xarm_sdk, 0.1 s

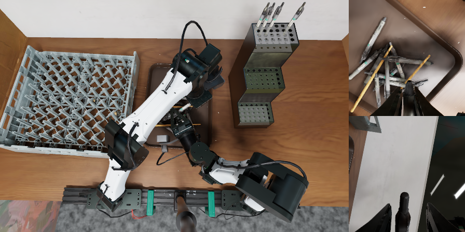R 289 27 199, 90 44 2, -11 18 98, 31. L 335 -49 211, 10 -16 -98, -83 -56 1, 10. Camera 24 19 906, 34 1 -94, 2 -100 -1
right.set_servo_cartesian([289.3, 26.7, 198.7, 88.9, 12.0, 115.8])
right.set_gripper_position(274)
left.set_servo_cartesian([335.2, -48.6, 211.4, 179.4, -10.9, -55.9])
left.set_gripper_position(89)

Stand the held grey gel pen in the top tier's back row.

right.set_servo_cartesian([289.3, 26.6, 198.7, 88.9, 12.0, 115.8])
right.set_gripper_position(278)
left.set_servo_cartesian([336.1, -47.5, 211.6, 179.5, -11.0, -55.5])
left.set_gripper_position(0)
